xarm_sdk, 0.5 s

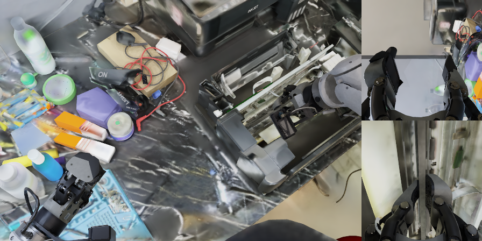R 418 -459 53, 40 27 -87, 91 2 42, 8. L 463 23 250, 37 -93 0, -1 0 -100, 61. Camera 188 8 947, 35 -23 -91, -55 -84 0
right.set_servo_cartesian([417.6, -458.8, 52.7, 154.3, -13.9, 97.8])
right.set_gripper_position(56)
left.set_servo_cartesian([463.0, 23.3, 250.3, -90.1, -0.5, -158.0])
left.set_gripper_position(430)

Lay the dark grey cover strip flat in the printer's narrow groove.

right.set_servo_cartesian([417.7, -457.9, 51.6, 154.2, -13.8, 97.9])
right.set_gripper_position(162)
left.set_servo_cartesian([462.9, 23.3, 250.3, -90.1, -0.4, -158.0])
left.set_gripper_position(438)
